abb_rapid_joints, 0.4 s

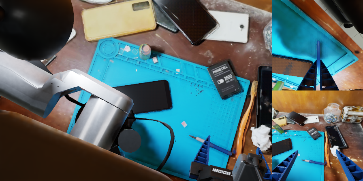R joints 39 -47 28 -140 39 35 -29, 245 -216 140, 80 12 -59, 15 -99 1, 93. L joints -49 24 -82 -109 37 90 132, 204 45 26, 7 6 -100, -68 73 0, 6. Camera 149 -54 893, 17 7 -98, 38 -92 0
T_ROB_R: MoveAbsJ [39.3,-47.1,28.0,-139.8,38.8,34.7,-28.8], vmax, fine, tool0;
T_ROB_R: g_MoveTo 92.6;
T_ROB_L: MoveAbsJ [-49.0,24.5,-81.5,-108.6,37.3,90.1,131.9], vmax, fine, tool0;
T_ROB_L: g_MoveTo 5.9;

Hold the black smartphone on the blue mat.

T_ROB_R: MoveAbsJ [21.4,-50.1,38.9,-140.5,25.9,51.3,-47.0], vmax, fine, tool0;
T_ROB_R: g_MoveTo 90.6;
T_ROB_L: MoveAbsJ [-44.2,25.6,-72.2,-108.0,36.8,93.0,108.7], vmax, fine, tool0;
T_ROB_L: g_MoveTo 0.0;
